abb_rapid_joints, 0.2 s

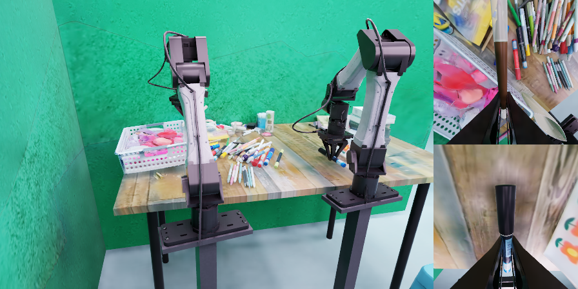R joints -19 88 48 -50 0 -14, 223 -308 35, 0 1 -100, -10 -100 -1, 15. L joints -6 124 123 -82 10 46, 438 161 162, 10 -18 -98, -79 -61 3, 12. Camera -524 371 421, 89 -29 -35, -31 -95 -1
T_ROB_R: MoveAbsJ [-19.2,88.0,47.9,-50.1,-0.4,-13.7], vmax, fine, tool0;
T_ROB_R: g_MoveTo 15.3;
T_ROB_L: MoveAbsJ [-5.6,124.1,122.9,-81.9,9.6,46.1], vmax, fine, tool0;
T_ROB_L: g_MoveTo 11.6;

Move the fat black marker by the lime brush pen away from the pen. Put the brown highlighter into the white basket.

T_ROB_R: MoveAbsJ [-20.0,90.1,45.3,-46.2,-0.3,-17.1], vmax, fine, tool0;
T_ROB_R: g_MoveTo 0.0;
T_ROB_L: MoveAbsJ [3.5,121.8,121.5,-84.4,8.1,51.8], vmax, fine, tool0;
T_ROB_L: g_MoveTo 0.0;
